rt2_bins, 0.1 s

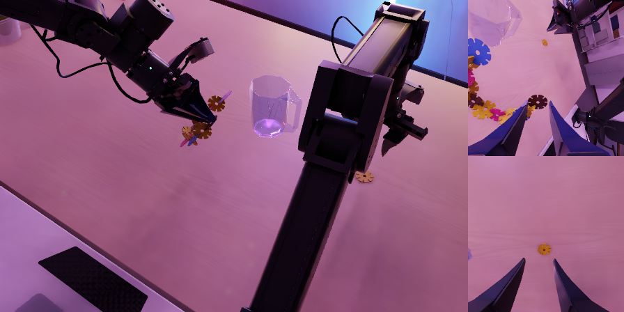R 489 -213 65, 8 4 -100, -11 -99 -5, 44. L 296 5 142, 31 -70 -65, -33 -72 62, 31. Camera -268 -476 707, 60 45 -66, 60 -80 0

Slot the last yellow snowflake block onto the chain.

0 128 128 125 127 129 128 122 128 128 128 128 128 128 255
